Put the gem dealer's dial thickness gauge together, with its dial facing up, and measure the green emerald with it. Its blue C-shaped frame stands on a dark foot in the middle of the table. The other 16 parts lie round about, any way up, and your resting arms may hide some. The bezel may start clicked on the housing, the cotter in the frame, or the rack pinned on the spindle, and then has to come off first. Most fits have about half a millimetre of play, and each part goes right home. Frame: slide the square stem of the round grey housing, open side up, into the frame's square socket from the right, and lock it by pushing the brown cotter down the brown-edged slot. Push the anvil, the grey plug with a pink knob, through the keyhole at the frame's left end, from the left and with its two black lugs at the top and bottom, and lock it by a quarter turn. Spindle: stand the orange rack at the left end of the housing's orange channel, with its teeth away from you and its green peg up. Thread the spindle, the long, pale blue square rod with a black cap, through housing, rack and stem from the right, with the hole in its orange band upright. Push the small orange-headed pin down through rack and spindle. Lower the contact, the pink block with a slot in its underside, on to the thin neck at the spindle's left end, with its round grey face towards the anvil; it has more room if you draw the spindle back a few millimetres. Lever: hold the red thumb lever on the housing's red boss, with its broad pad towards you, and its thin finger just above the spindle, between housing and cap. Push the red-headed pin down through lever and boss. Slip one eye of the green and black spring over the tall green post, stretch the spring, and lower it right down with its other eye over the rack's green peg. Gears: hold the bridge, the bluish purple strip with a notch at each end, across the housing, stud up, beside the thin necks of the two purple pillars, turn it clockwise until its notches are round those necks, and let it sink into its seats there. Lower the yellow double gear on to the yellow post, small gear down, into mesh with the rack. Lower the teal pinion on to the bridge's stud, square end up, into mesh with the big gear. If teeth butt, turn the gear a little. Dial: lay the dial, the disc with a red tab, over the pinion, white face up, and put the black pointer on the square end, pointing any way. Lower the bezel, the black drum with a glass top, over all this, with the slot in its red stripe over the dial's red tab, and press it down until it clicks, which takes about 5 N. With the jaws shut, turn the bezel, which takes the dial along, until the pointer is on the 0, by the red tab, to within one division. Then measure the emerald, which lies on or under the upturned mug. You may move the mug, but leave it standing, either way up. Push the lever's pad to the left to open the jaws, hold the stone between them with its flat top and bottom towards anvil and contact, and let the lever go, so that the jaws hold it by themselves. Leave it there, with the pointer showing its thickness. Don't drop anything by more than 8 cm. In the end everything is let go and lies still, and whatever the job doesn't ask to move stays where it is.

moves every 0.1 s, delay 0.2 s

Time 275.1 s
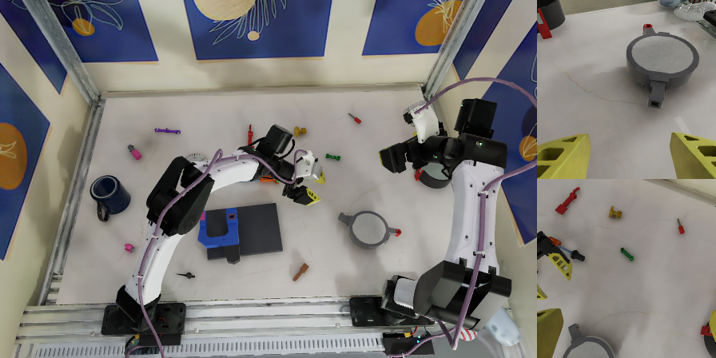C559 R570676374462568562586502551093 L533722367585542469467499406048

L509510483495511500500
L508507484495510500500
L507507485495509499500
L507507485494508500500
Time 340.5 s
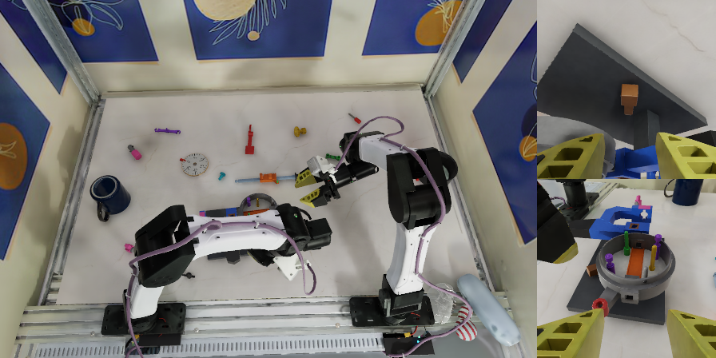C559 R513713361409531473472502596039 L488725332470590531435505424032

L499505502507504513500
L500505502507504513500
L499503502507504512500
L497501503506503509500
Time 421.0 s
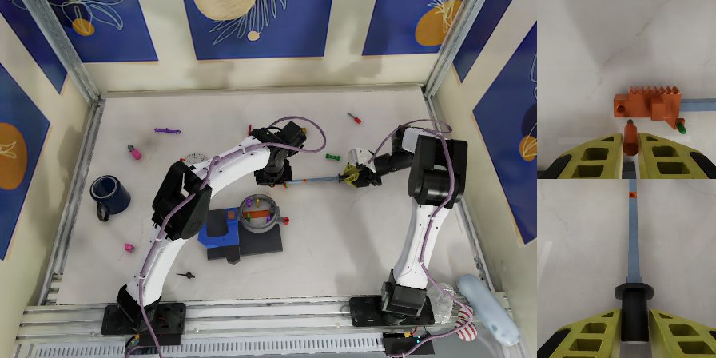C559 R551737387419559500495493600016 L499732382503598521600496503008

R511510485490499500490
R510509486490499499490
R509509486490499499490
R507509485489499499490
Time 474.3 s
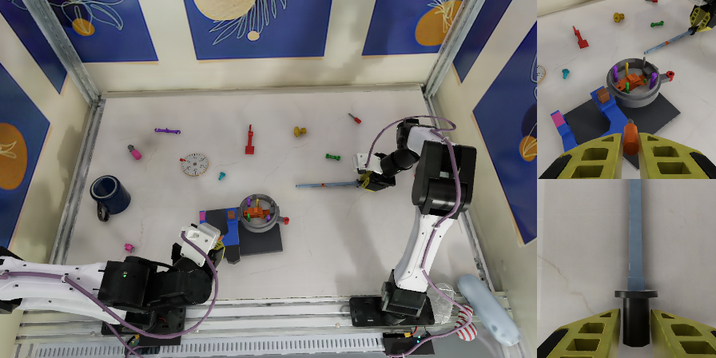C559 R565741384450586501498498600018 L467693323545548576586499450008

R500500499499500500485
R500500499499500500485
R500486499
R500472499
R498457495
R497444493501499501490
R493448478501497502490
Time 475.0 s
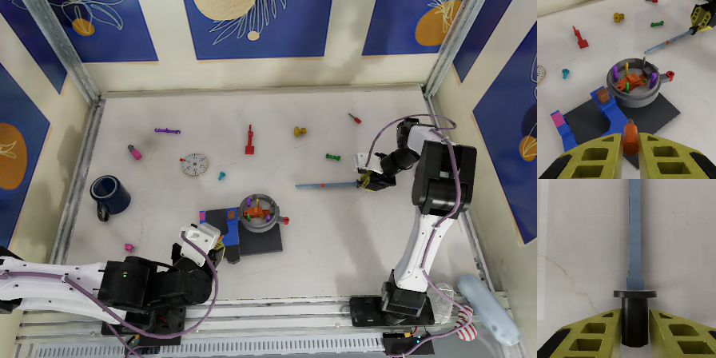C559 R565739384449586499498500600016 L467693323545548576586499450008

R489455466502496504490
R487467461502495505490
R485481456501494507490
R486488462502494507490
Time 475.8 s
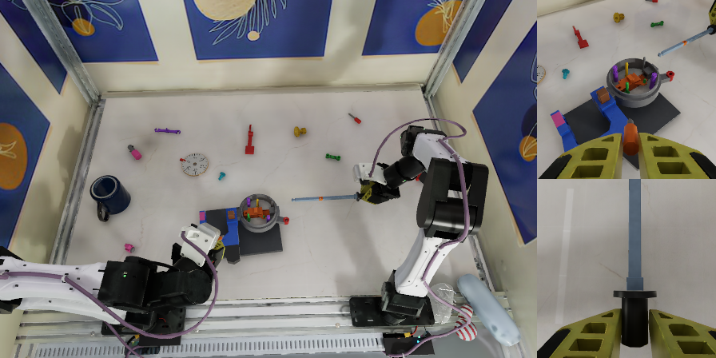C559 R560728366445583492494505600016 L467693323545548576586499450008

R496496496506498503490
R496498499507498503490
R497498501508498502490
R498498503508498502490
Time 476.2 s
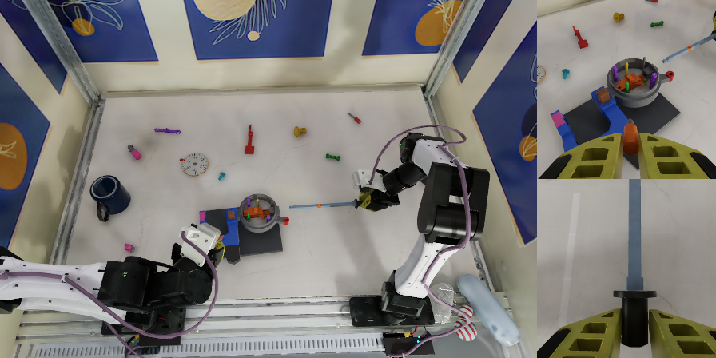C559 R558729361444582491493506600016 L467693323545548576586499450008

R498499503508498502490
R498499503508498502490
R498497503507498503490
R498494504507498503490
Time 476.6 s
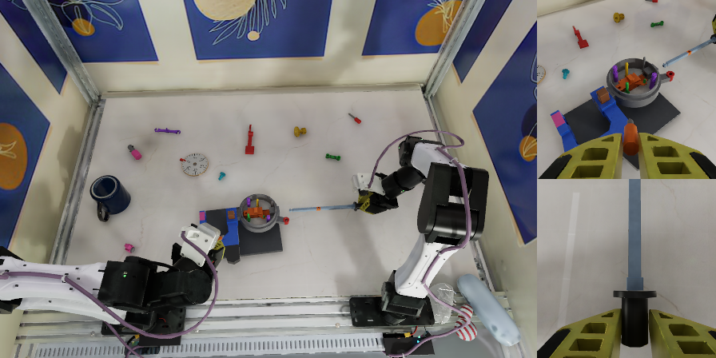C559 R558732360444582491492506600016 L467693323545548576586499450008

R498492505507498502490
R498493504506498502490
R498493504506498502490
R498493504506498502490
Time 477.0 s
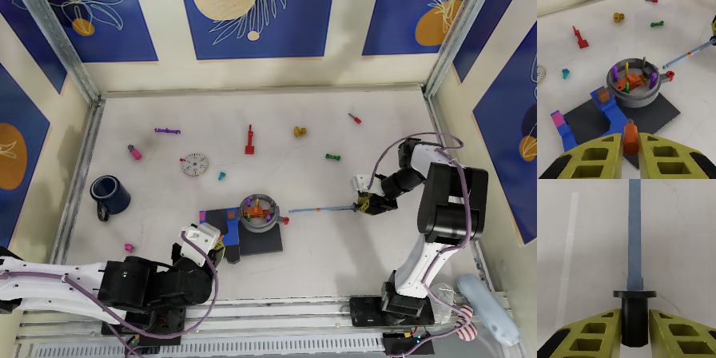C559 R558732360443582492492505600016 L467693323545548576586499450008

R499493503505499502490
R499493502504499501490
R500495502503500501490
R501497501
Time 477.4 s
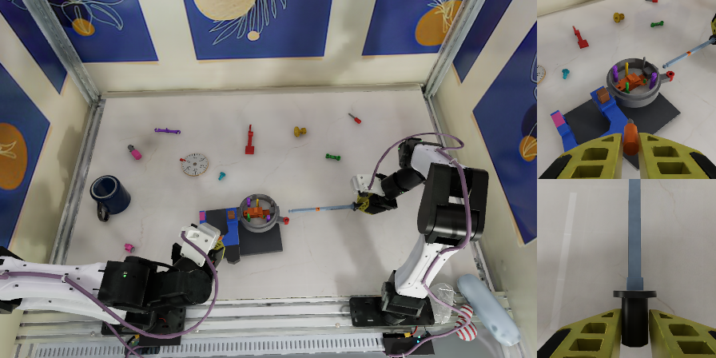C559 R557732361442581493490502600016 L467693323545548576586499450008

R501500500
hold
hold
hold
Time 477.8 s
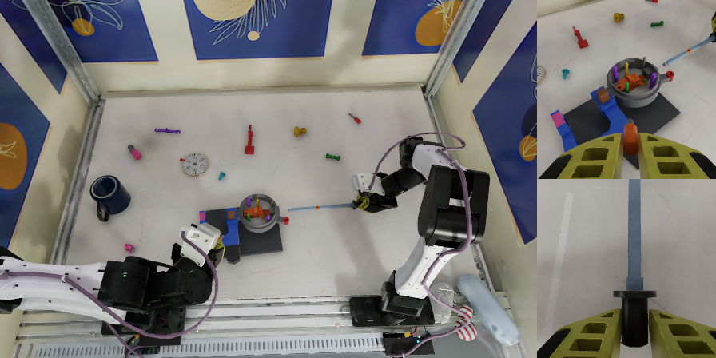C559 R557730361442581495490499599016 L467693323545548576586499450008

hold
R498498501500501498490
R495496502499501497490
R493496503500501497490
R491496502499501497490
R492498503499501497490
R492499501499501497490
R492499501
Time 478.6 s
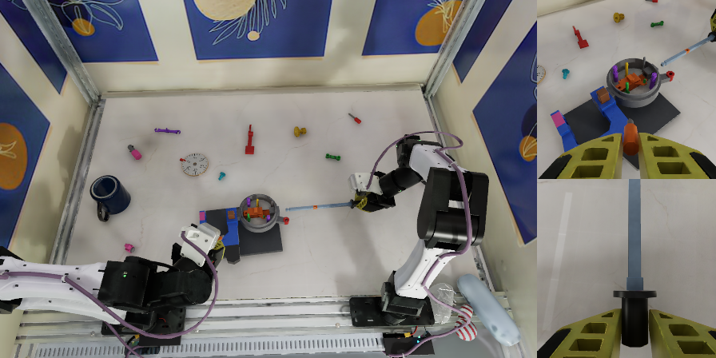C559 R555729362442581495489498599016 L467693323545548576586499450008

R492499500
R495500499
R497501499
R499502500
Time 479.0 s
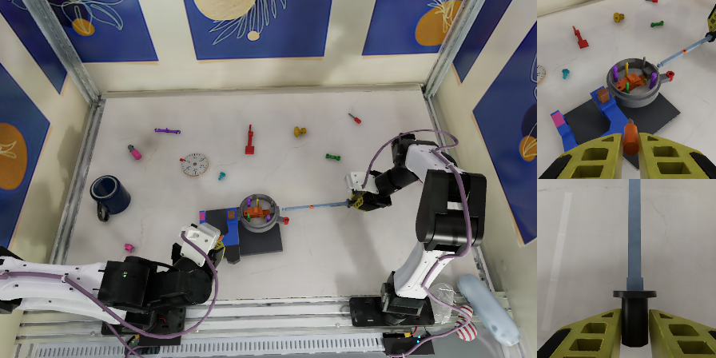C559 R553729362443582495489498599016 L467693323545548576586499450008

hold
hold
hold
hold
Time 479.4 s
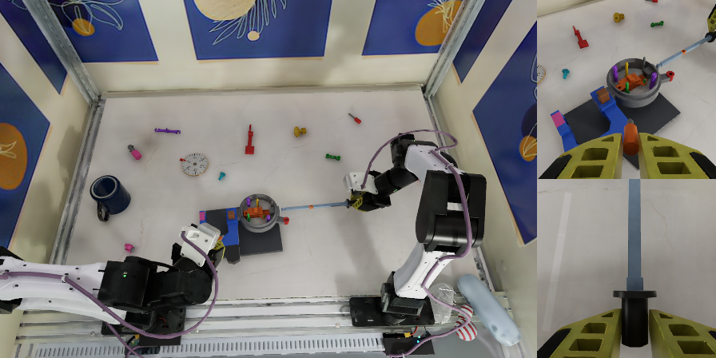C559 R552729362443582495489498599016 L467693323545548576586499450008

hold
R502501500
hold
hold
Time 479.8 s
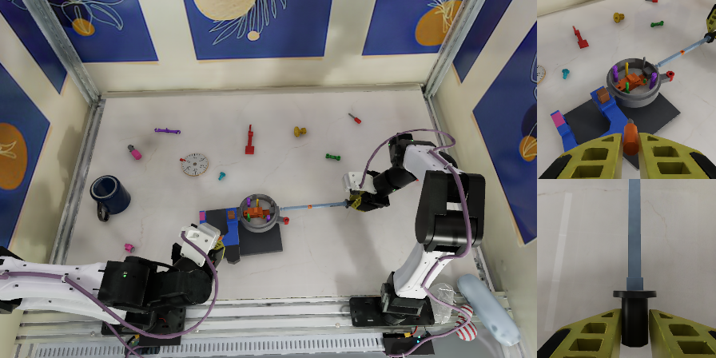C559 R552729362443582495490499600016 L467693323545548576586499450008

hold
hold
hold
R503500500501498501490
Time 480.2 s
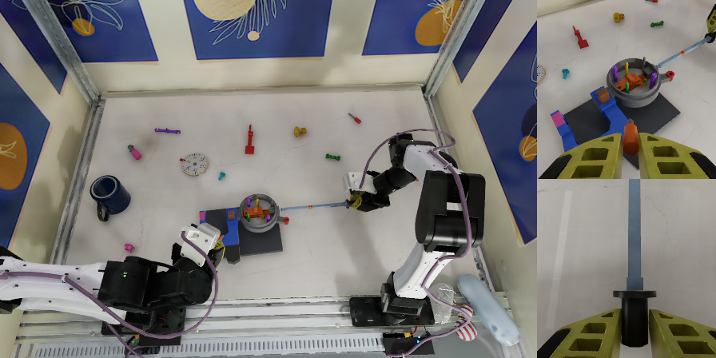C559 R552729362444583495490500600016 L467693323545548576586499450008

R506500500501498501490
R505500500
R504500500
R504500500
R502500500
R499500499
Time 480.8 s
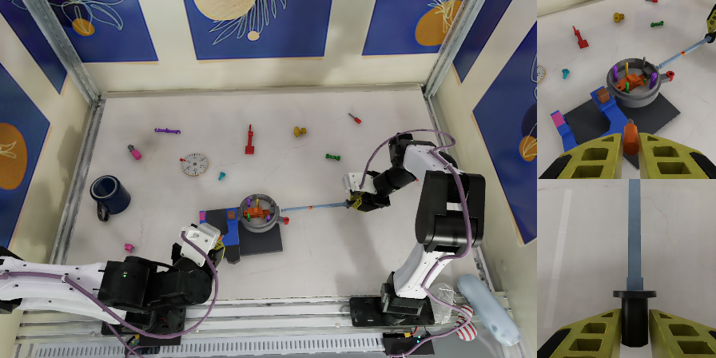C559 R552729362444583495489499599016 L467693323545548576586499450008

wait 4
R499500500
R498500500
R497500500
R496500500
R494500500
R493500500
R492500500500501501490
R492500500
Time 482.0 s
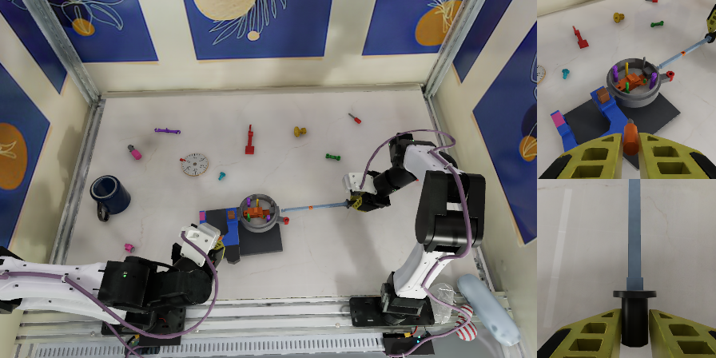C559 R552729362444583495489498599016 L467693323545548576586499450008

R491499500
R489498500
R490498500
R491498500
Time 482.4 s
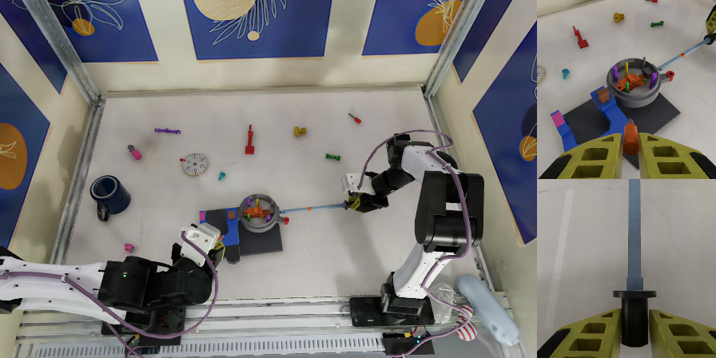C559 R551729361444583494489499599016 L467693323545548576586499450008

R491499501
R491499501
R491499501
R491499501
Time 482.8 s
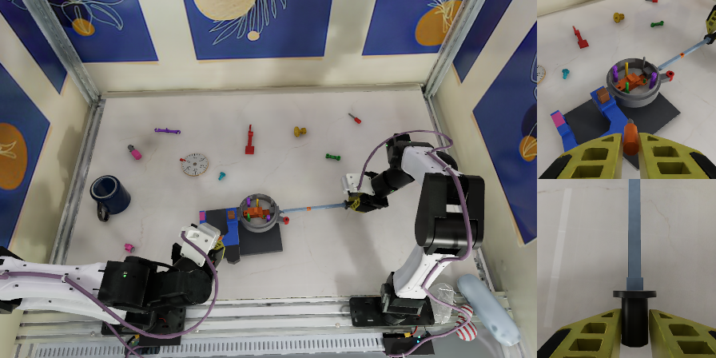C559 R551729361445583495489498599016 L467693323545548576586499450008

R492499501
R492499500
R493499500
R498500499
R502499500
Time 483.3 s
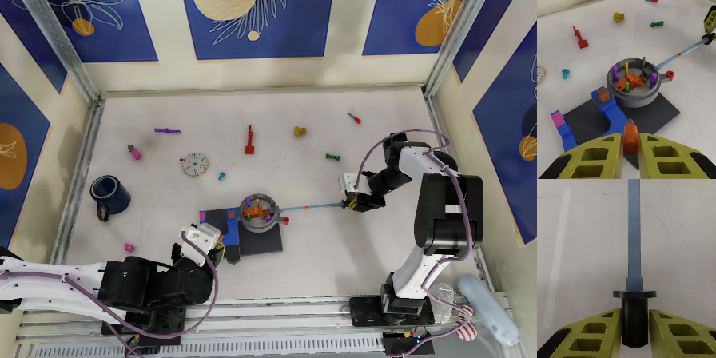C559 R549729361445583495489498599016 L467693323545548576586499450008

R502499501
R502498501
R501498501
hold
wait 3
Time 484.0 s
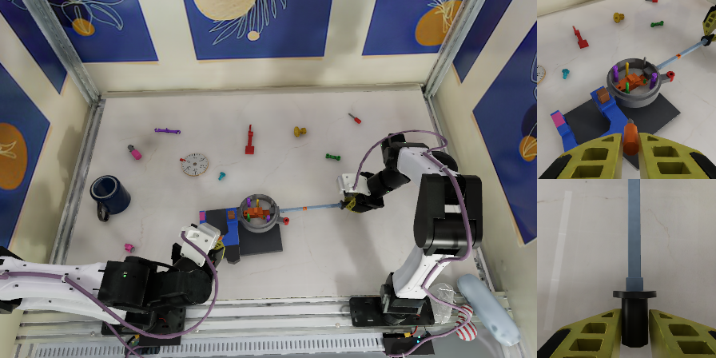C559 R548729361444583495489499599016 L467693323545548576586499450008

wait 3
R500499499
R499499499
R500499500
R501499500
R497499500
R492499500
R488499500
R485499500
R482499499
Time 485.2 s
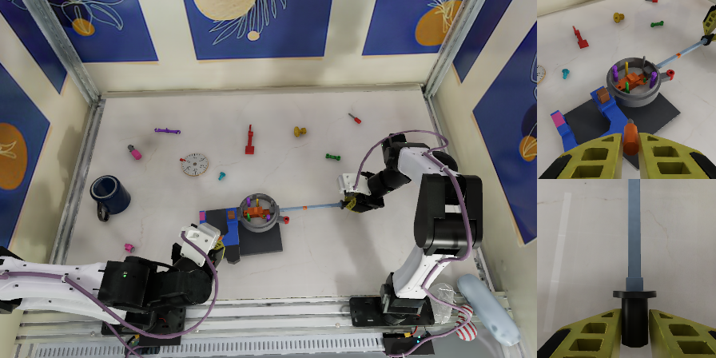C559 R548729361444582495490499599016 L467693323545548576586499450008

R482500500
R482500499
R482501498
R482501498
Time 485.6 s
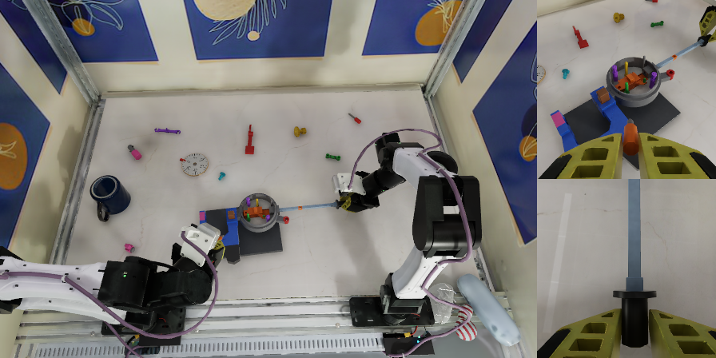C559 R545729361444583495489499599016 L467693323545548576586499450008

R484501499
R486501499
R486501499
R486501498
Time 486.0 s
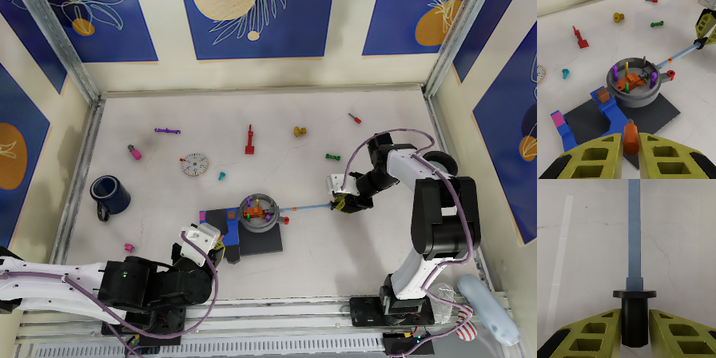C559 R541729360444583494489499599016 L467693323545548576586499450008

R486501498
R489501499
R492501499
R493501500
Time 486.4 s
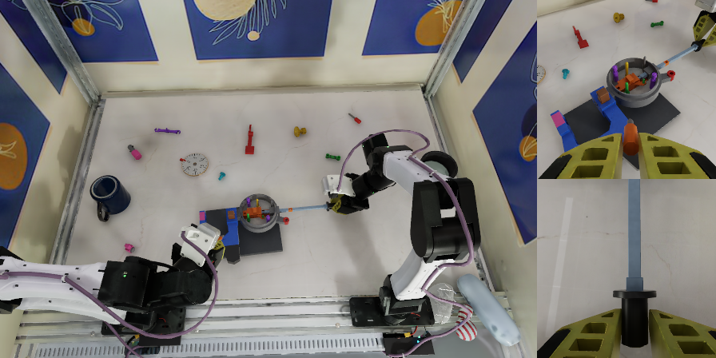C559 R538729360444583495490500599016 L467693323545548576586499450008

R494501500
R494501500
R494501501
R496501501
